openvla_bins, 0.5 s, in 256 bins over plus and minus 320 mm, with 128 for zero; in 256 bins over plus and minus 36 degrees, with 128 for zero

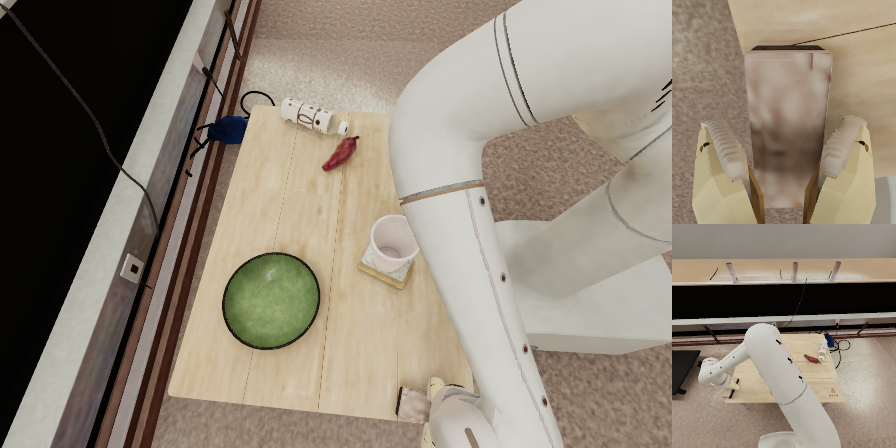R 182 353 578, 0 45 89, 28 -85 43, 89. Camera 703, 0 -46 -89

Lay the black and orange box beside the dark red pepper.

128 129 130 128 128 128 157
